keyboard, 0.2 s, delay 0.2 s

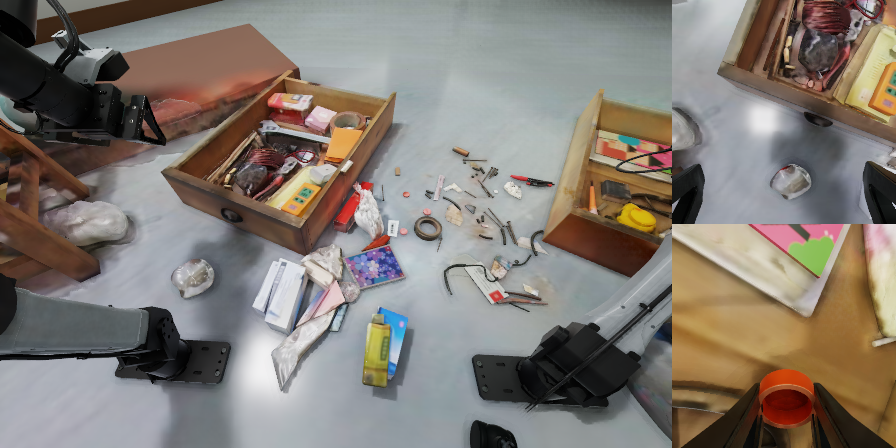R 811 501 457, 42 85 31, 91 -41 -11, 32. L -347 259 379, 5 89 45, 100 -2 -8, 98. Camera 557, -3 80 60, 100 4 0

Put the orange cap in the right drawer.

R> d2 f5 w1 x5
